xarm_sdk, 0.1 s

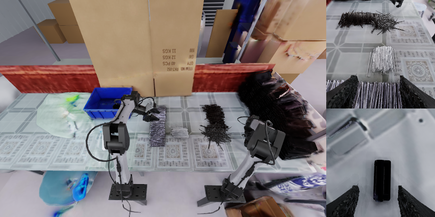R 272 -537 21, -25 -44 -86, -83 56 -5, 53. L 398 112 201, 1 -86 -51, -100 0 -1, 55. Camera -113 57 877, 65 2 -76, 2 -100 -2
right.set_servo_cartesian([272.1, -537.4, 21.1, -176.5, -30.2, -126.0])
right.set_gripper_position(479)
left.set_servo_cartesian([398.5, 111.9, 201.0, -178.6, -59.6, -91.1])
left.set_gripper_position(501)

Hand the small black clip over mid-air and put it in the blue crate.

right.set_servo_cartesian([268.0, -535.5, 6.7, -179.7, -30.2, -124.4])
right.set_gripper_position(490)
left.set_servo_cartesian([395.0, 111.7, 200.0, -181.4, -59.9, -88.6])
left.set_gripper_position(511)
